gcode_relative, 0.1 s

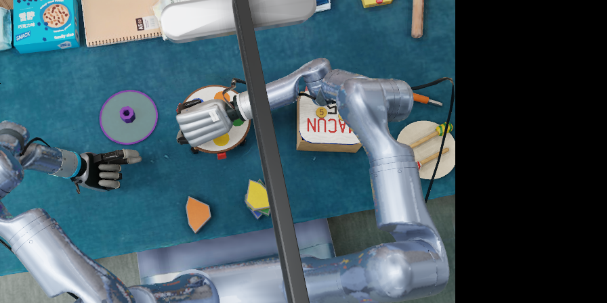R 386 59 152, 32 14 -94, -44 90 -1, 55, tips -12 94 129, -22 136 148, -29 85 92, -45 83 82, -60 78 70. L 340 199 117, 25 -97 0, 2 0 -100, 25, tips -3 94 113, 16 115 143, 19 66 66, 34 65 59, 50 71 53. Camera -5 43 1221, 28 -4 -96, -15 -99 0

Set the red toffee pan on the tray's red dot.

T1 G91 G1 X0.0 Y-0.5 Z-5.0 A0.0 B0.0 C0.0 S40.8
T2 G91 G1 X0.0 Y0.0 Z0.0 A0.0 B0.0 C0.0 S31.1
